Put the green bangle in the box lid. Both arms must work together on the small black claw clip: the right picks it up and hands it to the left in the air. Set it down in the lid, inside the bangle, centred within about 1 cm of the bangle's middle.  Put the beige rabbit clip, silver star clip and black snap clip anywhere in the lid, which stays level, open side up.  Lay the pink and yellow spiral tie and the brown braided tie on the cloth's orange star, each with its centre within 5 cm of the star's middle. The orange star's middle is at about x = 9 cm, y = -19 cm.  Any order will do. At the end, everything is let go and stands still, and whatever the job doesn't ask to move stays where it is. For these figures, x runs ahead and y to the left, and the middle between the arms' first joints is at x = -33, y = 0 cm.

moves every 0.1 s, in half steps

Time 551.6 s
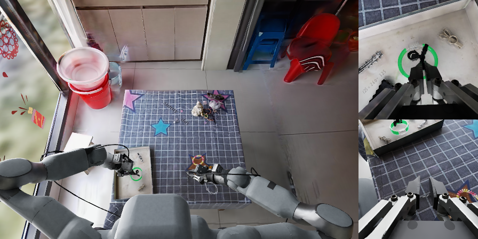C561 R516792332438573528541500591017e627697257 L441813337542591496492499400003e363683291

L493520502
L497520503
L496518502
L497514503
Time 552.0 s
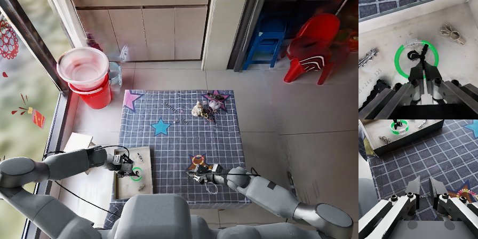C561 R516792331438573528540500591017e627697257 L440817337542591496492499400003e363685292

L499514504
L497514503e497514500
L497514503e497514500
L497510503
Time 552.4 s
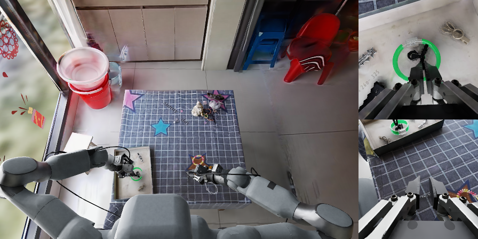C561 R516792331438573528540500591017e627697257 L441819337541591495491499400003e364687293

L495506503
L496502505
L496502505
L495502503
L495502503
L496502505
L496500505
L495502503
L495502503
L495500506
L492500506
L491500508
L492500506
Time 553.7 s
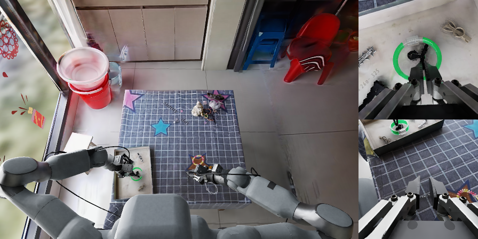C561 R516792331438573528540500591017e627697257 L440819337542591495491499400003e364687293

L495500506
L495500506
L493500505
L495500503
L496500505
L496500505
L495500503
L495500503
L496500505
L496500505
L495500503
L495500503
L496500505
L496500505
L495500503
L495500503
L496500505
L496500505
L495500503
L495500503
L496500505
L496500505
L495500503
L495500503
L496500505502498501514
L496500505502498501512
L496500502500498500508
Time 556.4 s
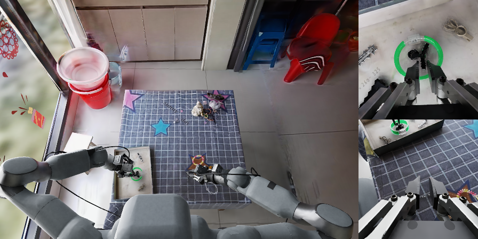C561 R516792331438573528540500591017e627697257 L440820338541591496492499400013e363687293

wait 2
L496500502
L496500502
L495486503
L493472502
